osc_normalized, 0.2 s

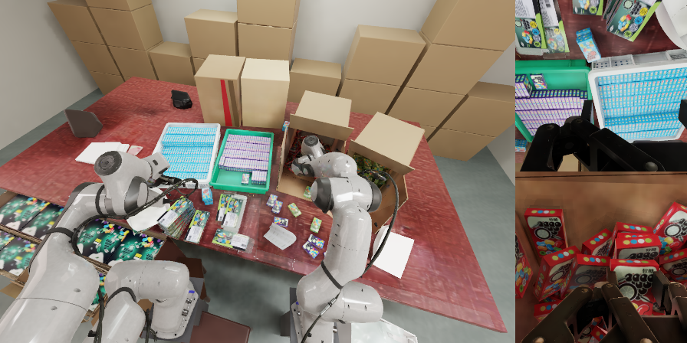R 792 -312 113, 40 -15 -90, 31 95 -2, 40. L 353 360 394, 47 2 -88, 2 100 3, 88. Camera -114 -45 1078, 64 4 -77, 9 -100 2

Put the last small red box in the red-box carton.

[-0.002, 0.000, -0.001, 0.000, 0.000, 0.000, -0.40, 0.000, 0.000, 0.000, 0.000, 0.000, 0.000, -0.99]
